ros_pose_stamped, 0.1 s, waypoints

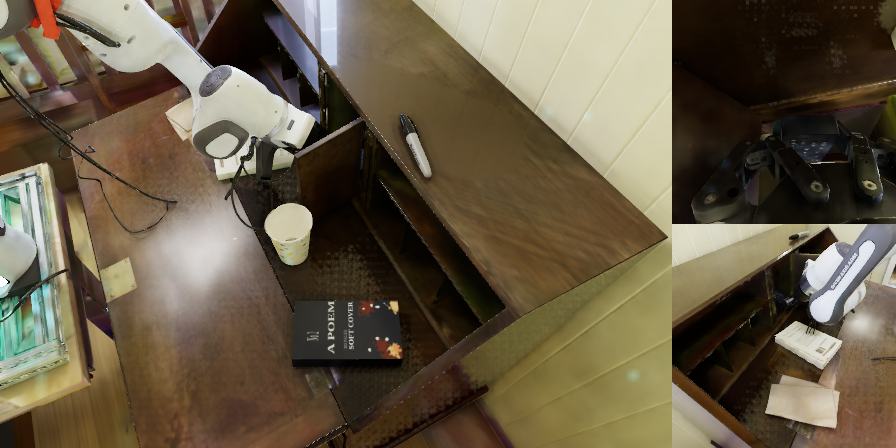R 731 -114 26, 63 -22 -74, 32 95 0, 59. Camera 435 -695 778, 24 50 -84, 90 -43 0
pose: {position: {x: 0.7309, y: -0.1143, z: 0.0260}, orientation: {x: 0.154, y: 0.921, z: -0.059, w: 0.353}}
gripper: {position: 0.0592}

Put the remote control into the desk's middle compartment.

pose: {position: {x: 0.7339, y: -0.1131, z: 0.0194}, orientation: {x: 0.148, y: 0.925, z: -0.053, w: 0.347}}
gripper: {position: 0.0724}
